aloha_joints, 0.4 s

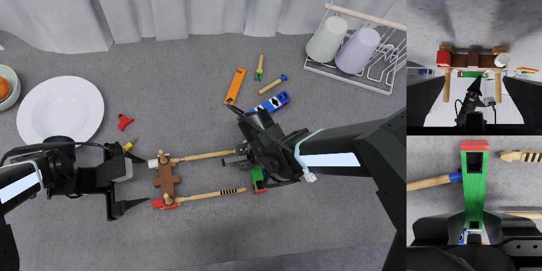R joints 15 116 48 -1 7 20, 352 -184 44, 34 -3 -94, 12 99 1, 26. L joints -1 134 76 -34 58 95, 361 87 65, -10 -84 -53, 99 -11 -2, 88. Camera 157 6 756, 36 -11 -92, -29 -96 1
[-0.012, 2.346, 1.334, -0.594, 1.018, 1.660, 0.99, 0.258, 2.024, 0.831, -0.015, 0.128, 0.351, 0.29]

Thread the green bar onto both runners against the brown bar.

[-0.030, 2.392, 1.335, -0.542, 1.043, 1.663, 1.00, 0.258, 2.023, 0.831, -0.016, 0.130, 0.351, 0.00]
